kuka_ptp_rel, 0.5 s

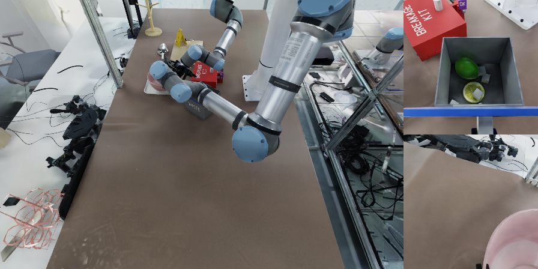R joints 28 -25 52 -56 71 48, 648 103 101, 67 10 -74, 30 -94 14, 5. L joints -57 -113 -95 -100 -156 78, 484 289 193, -31 -39 -87, -79 61 1, 15. Camera 377 1125 1005, 2 -58 -81, -100 -3 0

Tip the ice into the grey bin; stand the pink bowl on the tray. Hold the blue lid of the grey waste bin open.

R: PTP_REL {A1 -0.15, A2 0.14, A3 -0.86, A4 0.69, A5 -0.14, A6 0.08}
R: GRIP(0.0)
L: GRIP(0.0)
